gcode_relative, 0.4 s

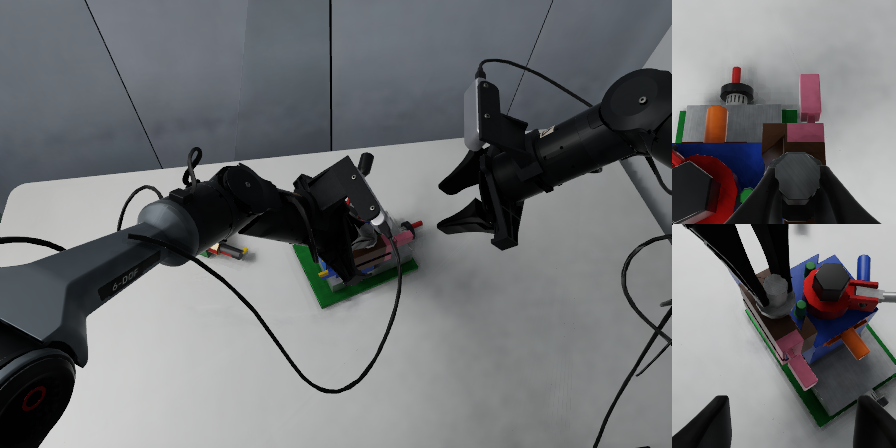R 325 -137 244, 19 60 -78, 96 -28 1, 53. L 340 -31 176, 19 -67 -72, -96 -28 0, 17. Camera 10 48 710, 55 -8 -83, -14 -99 0

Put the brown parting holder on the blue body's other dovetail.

T1 G91 G1 X0.0 Y0.0 Z0.0 A0.0 B0.0 C0.0 S54.1
T2 G91 G1 X-1.0 Y-0.5 Z-3.9 A0.0 B0.0 C0.0 S0.0
